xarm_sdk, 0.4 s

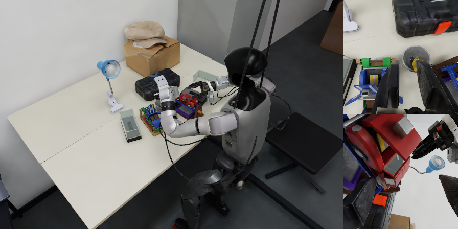R 325 -55 115, 46 87 -16, -1 18 98, 82. L 410 81 125, 72 -21 -66, -28 -96 0, 21. Camera -321 718 961, 50 -50 -71, -70 -71 0
right.set_servo_cartesian([324.9, -55.4, 115.2, 99.3, 5.3, 153.0])
right.set_gripper_position(847)
left.set_servo_cartesian([409.8, 81.5, 125.2, 179.9, -48.5, -16.1])
left.set_gripper_position(217)

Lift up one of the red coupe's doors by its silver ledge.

right.set_servo_cartesian([325.5, -71.0, 130.8, 99.1, 5.2, 153.1])
right.set_gripper_position(846)
left.set_gripper_position(212)
